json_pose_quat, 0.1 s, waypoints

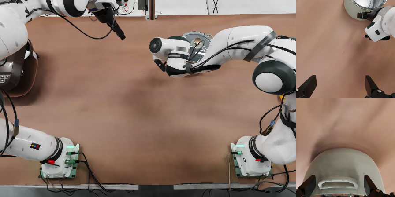R 527 -158 117, 32 -43 -84, 80 60 0, 90. L 504 170 384, 4 -29 -96, -81 -56 14, 90. Camera -96 20 1060, 36 2 -93, 0 -100 -2
{"right": {"position": [0.527, -0.158, 0.117], "rotation": [0.251, 0.427, 0.859, -0.127], "gripper": 0.090}, "left": {"position": [0.504, 0.170, 0.384], "rotation": [0.122, 0.880, -0.451, 0.086], "gripper": 0.090}}

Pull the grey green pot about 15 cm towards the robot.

{"right": {"rotation": [0.253, 0.429, 0.858, -0.127], "gripper": 0.050}, "left": {"position": [0.503, 0.169, 0.384], "rotation": [0.118, 0.881, -0.450, 0.086]}}
